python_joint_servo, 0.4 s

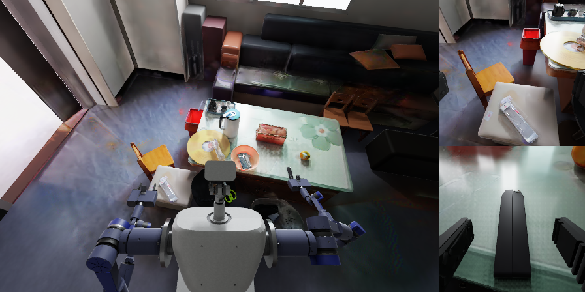R joints -41 42 64 -63 5 -9 46, 581 -624 56, 89 5 -45, 6 -100 1, 53. L joints 74 92 -79 -125 24 30 -16, 371 438 328, 93 2 -37, 0 -100 -4, 82. Camera -116 18 1504, 56 -2 -83, 0 -100 3
right.servo_j([-0.719, 0.736, 1.118, -1.107, 0.080, -0.166, 0.808])
right.gripper.move(0.053)
left.servo_j([1.283, 1.600, -1.382, -2.182, 0.416, 0.515, -0.278])
left.gripper.move(0.082)

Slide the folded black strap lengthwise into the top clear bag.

right.servo_j([-0.699, 0.777, 1.117, -1.039, 0.056, -0.202, 0.801])
